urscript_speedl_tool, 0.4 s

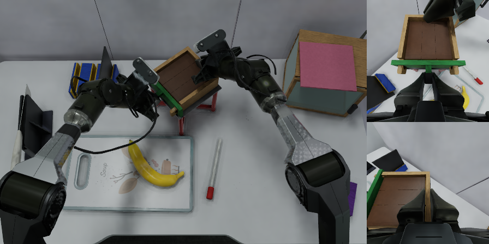R 37 809 543, -47 67 58, 78 0 63, 10. L -91 827 439, 44 82 37, 63 0 -77, 16. Camera 999, -1 91 41, 100 2 0

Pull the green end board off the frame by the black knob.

speedl(in_tool([0.000, -0.001, 0.000, 0.00, 0.00, 0.00]), a=5) # right
rq_move(255) # right
speedl(in_tool([-0.037, 0.006, -0.027, 0.00, 0.00, 0.00]), a=5) # left
rq_move(255) # left
